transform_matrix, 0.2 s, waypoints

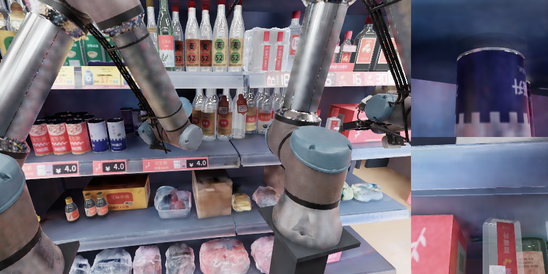R 280 -726 -207, 89 -17 -42, 19 98 0, 87. L 625 61 -203, 87 40 -30, -42 91 0, 60. Camera -330 35 30, 91 -24 -33, -25 -97 0
right matrix: -0.416 0.186 0.890 0.280 0.078 0.983 -0.168 -0.726 -0.906 0.000 -0.423 -0.207; gripper: 0.087
left matrix: -0.278 -0.415 0.866 0.625 -0.123 0.910 0.397 0.061 -0.953 0.004 -0.304 -0.203; gripper: 0.060

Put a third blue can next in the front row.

right matrix: -0.416 0.186 0.890 0.280 0.077 0.983 -0.169 -0.726 -0.906 -0.002 -0.423 -0.207; gripper: 0.088
left matrix: -0.261 -0.469 0.844 0.569 -0.135 0.883 0.449 0.073 -0.956 0.004 -0.294 -0.201; gripper: 0.019
